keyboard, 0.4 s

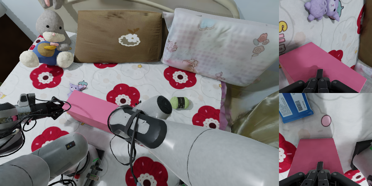R -96 735 144, -51 86 -2, -30 -20 -93, 0. L -393 725 239, 62 67 41, 22 -65 73, 0. Camera 867, 0 92 40, 100 0 0

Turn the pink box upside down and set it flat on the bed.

R> d10 r4 w33 k12 j4 L> d11 r4 w33 k13 j4
